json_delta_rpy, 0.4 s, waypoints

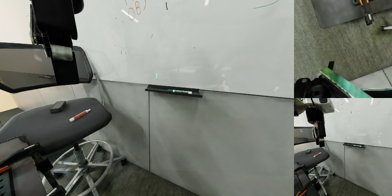R 293 -129 268, -14 -11 -98, 22 97 -14, 89. Camera 249 -316 302, 75 55 -38, 59 -81 -2

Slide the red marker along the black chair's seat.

{"arm": {"position": {"x": 49.3, "y": 158.8, "z": -58.8}, "rotation": {"roll": 3.0, "pitch": -3.1, "yaw": 9.9}}}
